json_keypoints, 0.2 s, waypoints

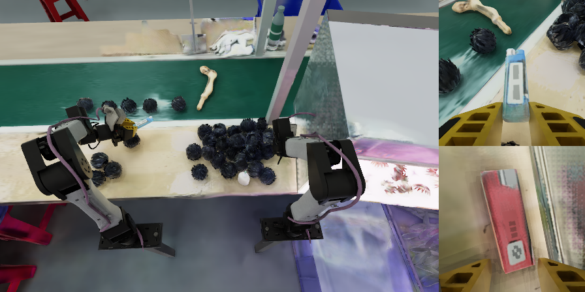R 315 -325 22, 41 -38 -83, -32 -91 26, 36. L 382 288 127, 48 -77 -42, -85 -53 2, 20. Camera -129 -18 865, 49 -2 -87, -5 -100 0
{"right": {"points": [265.6, -279.3, 121.7, 324.0, -299.6, 15.2, 306.0, -350.3, 29.5]}, "left": {"points": [325.0, 381.3, 176.4, 365.5, 277.8, 126.9, 399.4, 299.1, 126.2]}}

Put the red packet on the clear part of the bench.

{"right": {"points": [268.2, -281.9, 117.1, 326.8, -303.4, 11.0, 309.1, -352.9, 25.3]}, "left": {"points": [325.0, 381.4, 176.2, 370.4, 280.9, 126.9, 394.5, 296.0, 126.4]}}
